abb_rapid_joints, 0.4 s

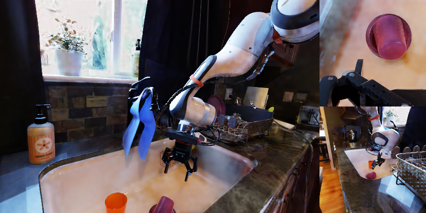R joints 4 40 4 -115 38 141 41, 530 141 120, -17 41 -90, 93 38 -1, 88. Camera 140 574 516, 76 -62 -18, -62 -78 8
MoveAbsJ [3.8,40.2,3.7,-115.1,38.2,141.3,41.5], vmax, fine, tool0;
g_MoveTo 87.6;

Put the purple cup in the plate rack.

MoveAbsJ [4.1,44.3,4.9,-113.0,39.0,143.8,40.0], vmax, fine, tool0;
g_MoveTo 87.5;
